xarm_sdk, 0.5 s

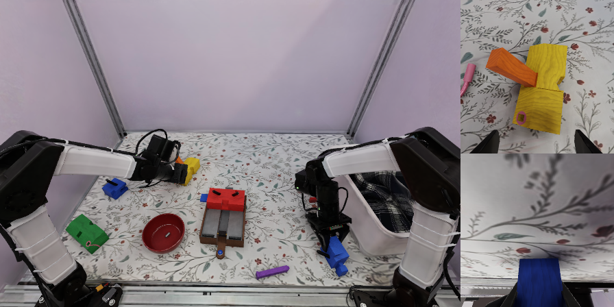R 147 -273 32, -49 -13 -86, 25 -97 1, 36. L 399 223 77, 67 -13 -73, -20 -98 -1, 72. Camera -172 9 649, 77 2 -64, 2 -100 -1
right.set_servo_cartesian([146.9, -272.9, 32.1, 179.6, 30.5, 14.5])
right.set_gripper_position(320)
left.set_servo_cartesian([399.0, 222.5, 77.4, -179.2, -43.4, -12.0])
left.set_gripper_position(648)

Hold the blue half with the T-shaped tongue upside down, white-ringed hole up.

right.set_servo_cartesian([154.2, -259.1, 96.2, 185.0, 27.5, 16.5])
right.set_gripper_position(0)
left.set_servo_cartesian([388.6, 216.0, 87.4, -183.8, -44.4, -9.8])
left.set_gripper_position(698)
